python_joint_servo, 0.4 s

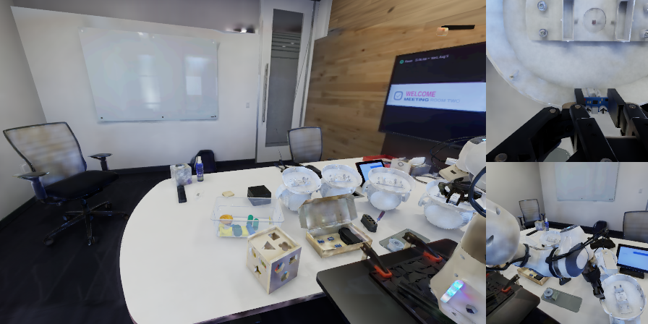R joints -119 58 58 -116 -99 144 -113, 320 -558 191, 18 -37 -91, -91 -41 -1, 29. Camera -150 634 655, 89 -29 -35, -29 -96 3
arm.servo_j([-2.080, 1.020, 1.008, -2.032, -1.725, 2.509, -1.972])
arm.gripper.move(0.029)

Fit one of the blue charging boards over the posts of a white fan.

arm.servo_j([-2.048, 1.022, 0.991, -2.007, -1.720, 2.499, -1.976])
arm.gripper.move(0.000)
